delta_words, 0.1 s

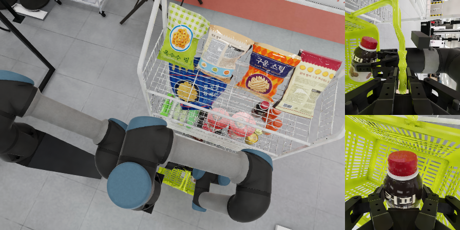R 158 1446 106, -40 90 15, 91 41 -6, 58. L 102 1315 122, 90 36 -25, 35 -93 -10, 12. Camera 1710, 0 94 33, 100 0 0

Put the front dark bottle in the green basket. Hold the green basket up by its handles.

R left 17 down 64 away 6 ccw 1 tipleft 1 close 40 L right 0 close 12
